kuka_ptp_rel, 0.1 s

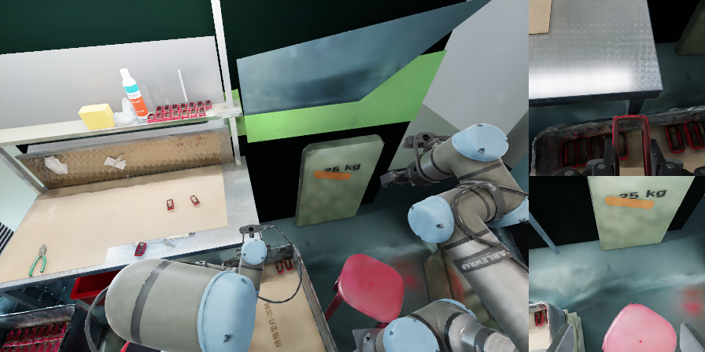R joints -73 -55 -111 -78 82 15, 380 -365 427, 49 -1 -87, -1 -100 1, 88. L joints -105 -96 -149 1 100 -17, 384 111 54, 49 4 -87, 7 -100 0, 30. Camera -110 67 987, 71 -2 -71, -6 -100 -3

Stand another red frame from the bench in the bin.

L: PTP_REL {A1 -2.23, A2 -5.84, A3 0.49, A4 4.55, A5 1.15, A6 -2.89}
L: GRIP(12.3)
